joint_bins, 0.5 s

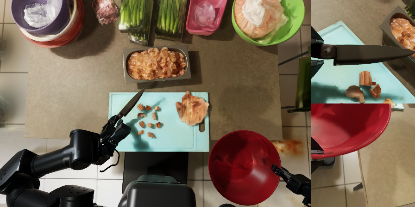R joints 95 -38 -78 -119 -67 52 46, 99 -533 110, 37 37 -85, 0 -92 -40, 5. L joints 4 66 -24 -155 89 66 68, 273 207 77, 65 -4 -76, -52 -75 -41, 27. Camera 294 16 930, 8 1 -100, 6 -100 -1

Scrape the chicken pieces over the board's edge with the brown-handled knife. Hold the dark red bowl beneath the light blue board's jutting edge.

139 148 165 117 172 79 147 0 95 127 92 125 62 152 82 0
